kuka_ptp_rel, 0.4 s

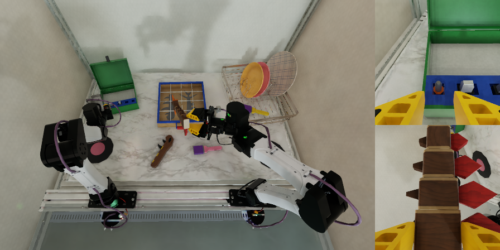R joints 35 66 42 9 -39 105, 243 -25 271, 30 93 -20, -45 -5 -89, 41. L joints 15 102 37 42 -1 0, 439 419 92, 89 25 -39, 26 -96 -1, 26. Camera -116 -2 854, 51 -2 -86, -1 -100 2

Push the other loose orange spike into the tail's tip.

R: PTP_REL {A1 0.00, A2 0.00, A3 0.00, A4 0.00, A5 -0.14, A6 0.00}
R: GRIP(0.0)
L: PTP_REL {A1 0.24, A2 4.74, A3 3.00, A4 3.54, A5 1.76, A6 -1.41}
L: GRIP(27.0)
